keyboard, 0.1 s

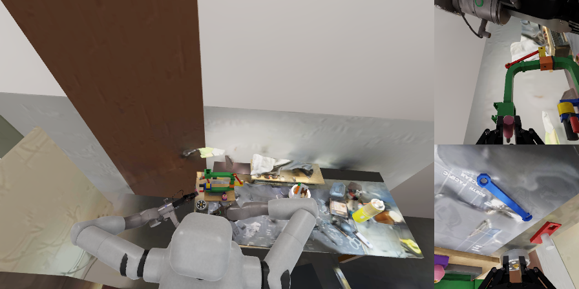R -1 1129 432, -39 87 29, -78 -14 -61, 13. L -95 993 490, 88 -18 44, 8 97 23, 14. Camera 1193, 2 76 65, 100 -2 0

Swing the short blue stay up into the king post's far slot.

R> a4 f1 s7 i1 q6 l1 L> x14
